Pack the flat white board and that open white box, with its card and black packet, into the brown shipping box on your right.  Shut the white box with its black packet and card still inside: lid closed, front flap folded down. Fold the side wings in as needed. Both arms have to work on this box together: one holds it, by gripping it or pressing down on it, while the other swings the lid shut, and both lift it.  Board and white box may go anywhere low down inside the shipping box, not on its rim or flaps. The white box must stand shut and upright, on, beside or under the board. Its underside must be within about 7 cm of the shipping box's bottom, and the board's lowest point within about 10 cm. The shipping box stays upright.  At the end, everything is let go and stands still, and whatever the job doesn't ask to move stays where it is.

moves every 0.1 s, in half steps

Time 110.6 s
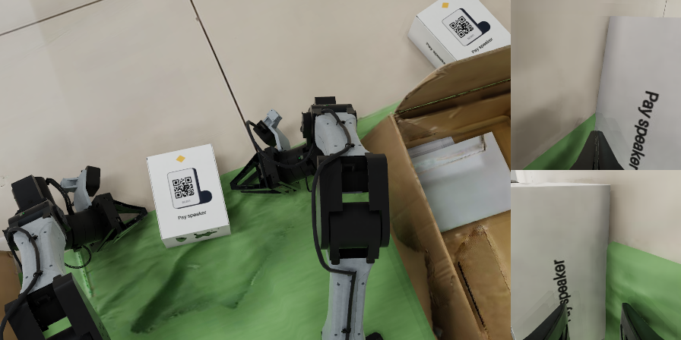C573 R487808340412542479541591510035 L446812329576554536548416525000

R494490494 L502488501
R496492495 L502488501
R499496497 L501488503
L501490503
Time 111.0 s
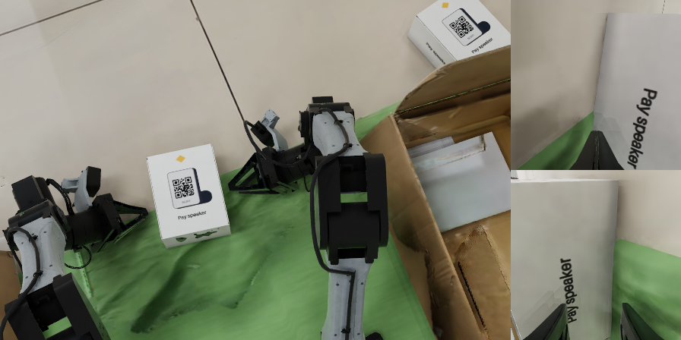C573 R486808340412542478541591510035 L446812329577553536547415525000

L500490504
L500490504
L500490504
L498492504
L498492504
L498492504
L500492504
L498492504
L498492504
L498492504
R488498498 L510498510502502501500
R478498495501504498500 L522504514
R467500494501506498500 L531510519502506501500
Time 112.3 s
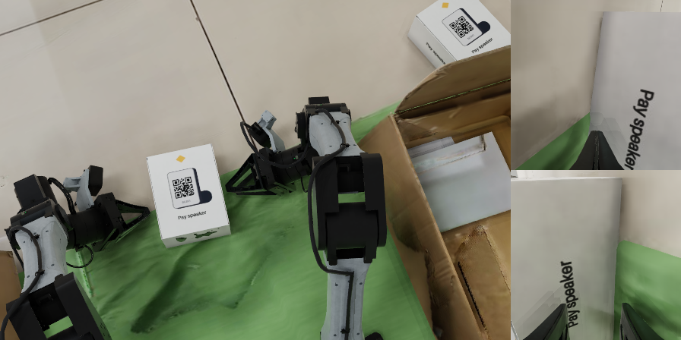C573 R484808338412542477541591508035 L448812329577553535548415523000

R464496494503508499500 L536516522502506501500
R473484504505508503516 L526516514501504498500
R478476506505508507516 L513512509500500496500
R475470500503504511524 L518510505501500494500
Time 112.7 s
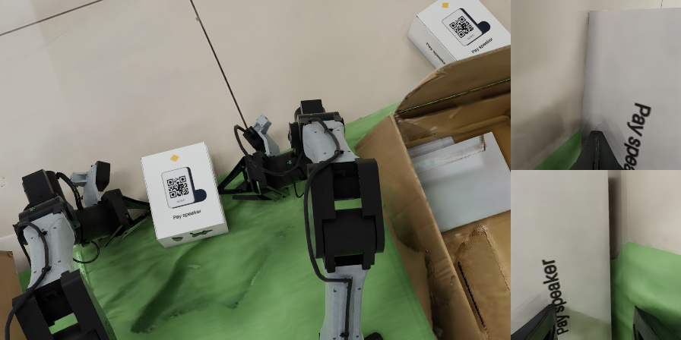C573 R482808338412542479542591506054 L449812331577553535549415521000

R473466495504502514516 L520508502500502491500
R458460489502500522526 L520508497499502490500
R444456481499500527518 L520508493499502490500
R430442478498498529496 L516506491499502490500
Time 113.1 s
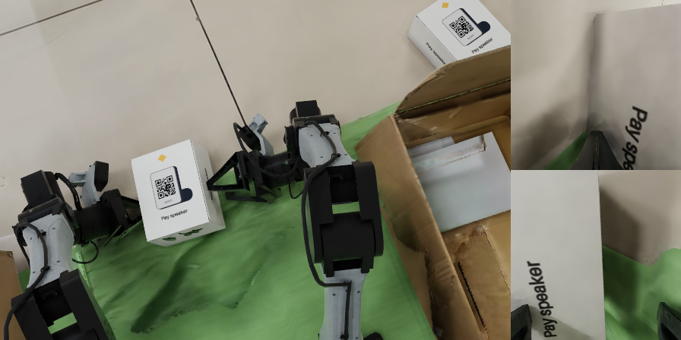C573 R479804338408535481534594504082 L449813331577553536549415521000

R424436477500498525487 L510506490499502490500
R450444487503498515490 L503502490499504490500
R481458494503498506500 L497500489499504490500
R501476503 L499498493498504492500
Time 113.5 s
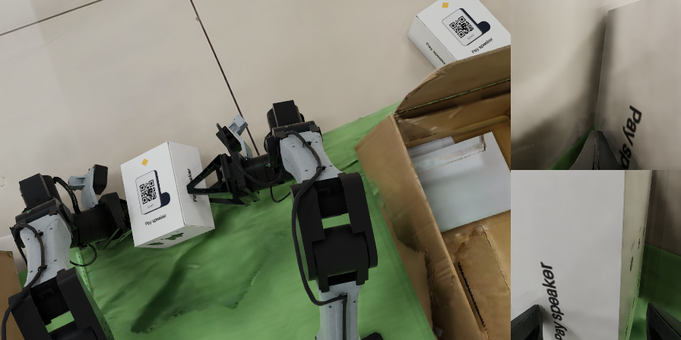C573 R470795334405524478524597503068 L448814330578552534548415521000

R506484506 L500496496499502493500
R503480504504502500515 L504496497
R500474504506502501515 L503496499
R499468506506502501524
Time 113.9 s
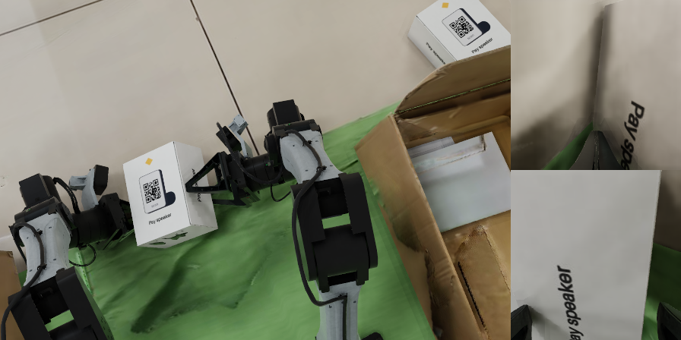C573 R470794334406524478524597502085 L448814329579551534547414520000

R499460506506502501516
R493478505507502492508 L504498502
R483496502509502484500 L505500503
R477510501512502477500 L507502504
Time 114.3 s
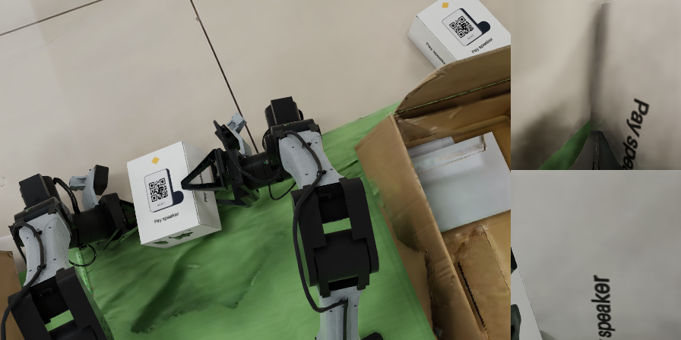C573 R469794334407528478529596502097 L449813329580550534546414520000

R472524501515500472500 L509502505
R481528506513502480481 L488478498510500499517
R493524510511504488481 L473460492514502499517
R501514512510504494489 L465444488520504497514
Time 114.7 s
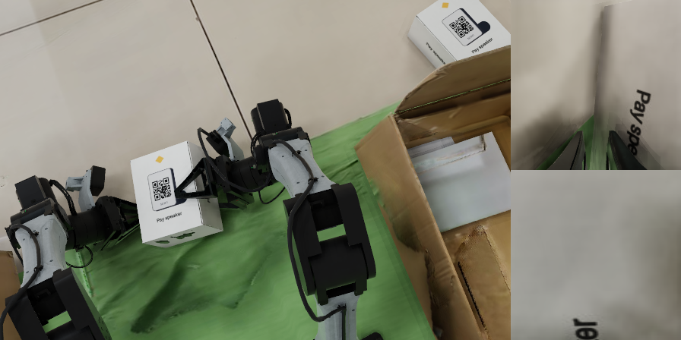C573 R466798333410538478538592503079 L447812329580549535546413518017

R501504512510502499500 L473440492520504497500
R501502512512502499480 L474446493516504500519
R501502512512502499480 L480452491509504500519
R499502511511502501483 L481452494506502501510
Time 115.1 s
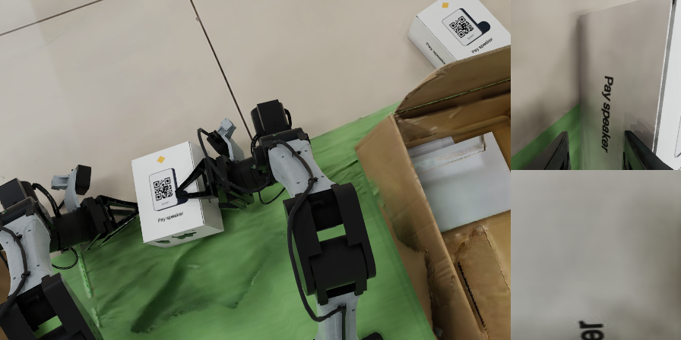C573 R466799333410538478539592503075 L442806328581546536545412512036

R500504509511502501485 L485460494
R500502509511502501460 L487470491502500501519
R500502509511500501460 L489472492502500501519
R500502509512500499460 L485468494504500502511
